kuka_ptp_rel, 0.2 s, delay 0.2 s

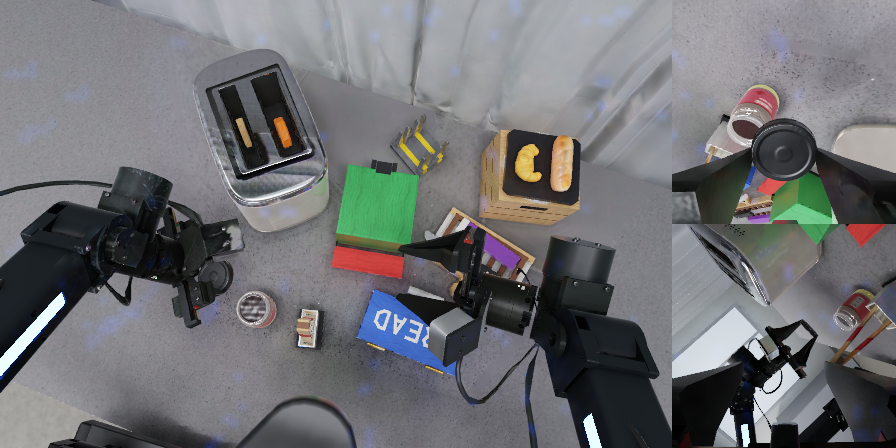R joints 5 99 67 -32 -66 -115, 348 -60 249, 8 93 -36, -66 -23 -72, 73. L joints 2 93 58 -51 20 56, 288 206 142, 6 -34 -94, 81 57 -15, 54. Camera 245 5 797, 25 7 -97, 27 -96 0

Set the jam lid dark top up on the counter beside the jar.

R: PTP_REL {A1 -0.04, A2 0.20, A3 0.24, A4 -0.52, A5 -0.15, A6 -0.64}
R: GRIP(74.1)
L: PTP_REL {A1 -0.85, A2 3.88, A3 -1.19, A4 4.03, A5 -4.94, A6 1.29}
L: GRIP(13.0)
